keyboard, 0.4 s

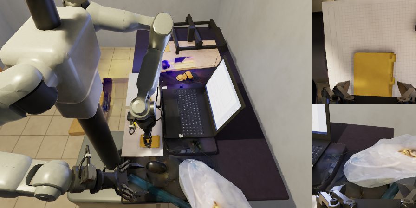R -38 699 209, 80 56 19, 24 -1 -97, 89. L -30 883 463, 7 100 0, 5 0 100, 86. Camera 901, 0 78 63, 100 0 0

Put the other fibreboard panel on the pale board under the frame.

L> a2 f8 w1 e1
